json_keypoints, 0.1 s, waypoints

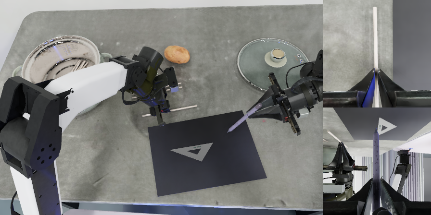R 316 -159 138, -21 88 -42, -97 -23 1, 9. L 373 61 41, 9 -39 -92, -97 -26 2, 4. Camera -3 6 720, 49 9 -87, 7 -100 -7
{"right": {"points": [341.6, -265.1, 188.8, 330.2, -156.1, 137.7, 302.0, -162.8, 138.0]}, "left": {"points": [363.0, 108.0, 150.8, 362.0, 58.1, 41.1, 384.7, 64.2, 40.6]}}

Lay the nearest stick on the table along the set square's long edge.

{"right": {"points": [341.9, -265.9, 189.2, 325.9, -157.9, 138.4, 306.4, -162.5, 138.7]}, "left": {"points": [337.2, 89.2, 155.4, 340.2, 38.5, 46.3, 359.4, 44.0, 46.0]}}
